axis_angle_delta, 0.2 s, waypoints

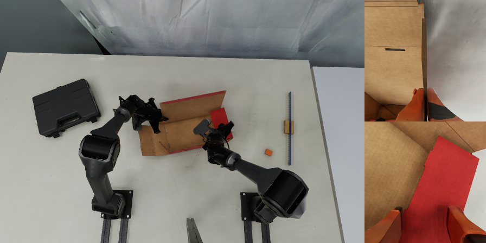R 308 -134 80, 56 -20 -81, 54 -65 53, 46. L 363 106 65, 8 -60 -80, 97 22 -8, 2. Camera 60 22 971, 31 0 -95, 2 -100 0

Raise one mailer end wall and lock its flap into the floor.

right position: 0.0 -2.5 -0.2; rotation: 0.19 0.26 -0.95 13.3; gripper: 5.6
left position: 0.0 0.0 0.0; rotation: -0.20 0.16 0.97 0.1; gripper: 0.0
